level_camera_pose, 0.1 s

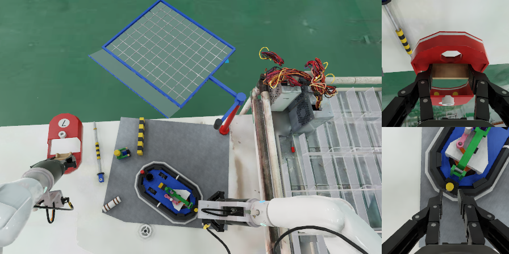R 69 832 4, -49 87 3, 6 0 100, 22. L -404 789 169, -24 87 43, -97 -17 -18, 48. Camera 918, 4 94 34, 100 -4 0
R517708251451587503506500600022 L399697292476587543403483482048

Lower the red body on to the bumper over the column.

R517708251451587503506500600021 L403691289479589540402479497005
